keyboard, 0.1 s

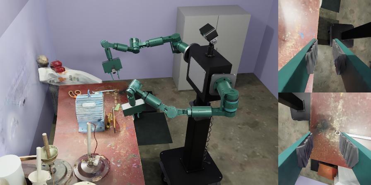R -194 1172 1925, 23 96 -13, -96 20 -22, 43. L -22 1177 1430, 11 92 38, 95 -21 22, 24. Base. Head 0 32. Camera 1306, 0 56 83, 100 0 0

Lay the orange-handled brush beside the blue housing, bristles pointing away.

R> x1 L> x2 B 4 -2 0.3
